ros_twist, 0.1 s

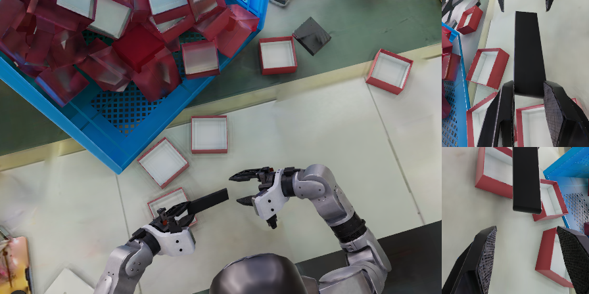R 234 -39 108, 24 84 -48, 81 10 57, 50. L 218 69 113, 44 -76 -48, -81 -9 -58, 21. Camera 105 34 964, 26 -7 -96, -26 -96 0

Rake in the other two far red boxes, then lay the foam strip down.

right_twist: {linear: {x: -0.009, y: 0.095, z: 0.000}, angular: {x: 0.00, y: 0.00, z: 0.00}}
right_gripper: {position: 0.042}
left_twist: {linear: {x: 0.000, y: 0.000, z: 0.000}, angular: {x: 0.00, y: 0.00, z: 0.00}}
left_gripper: {position: 0.000}
